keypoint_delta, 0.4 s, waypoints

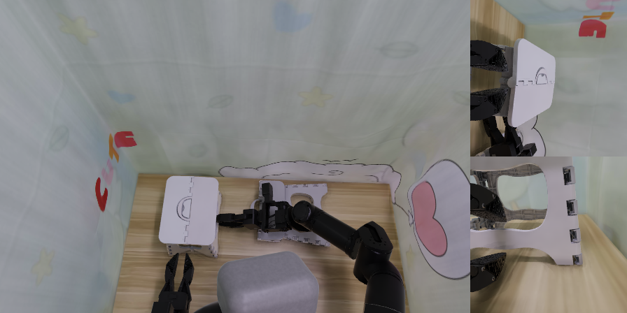R -75 1228 320, -91 40 4, 40 91 -2, 48. L -174 1073 169, 5 25 97, 100 -7 -4, 23. Camera 1276, -1 90 43, 100 1 0

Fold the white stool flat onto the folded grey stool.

R500500500499497499503505499 L504544504497487502506482503
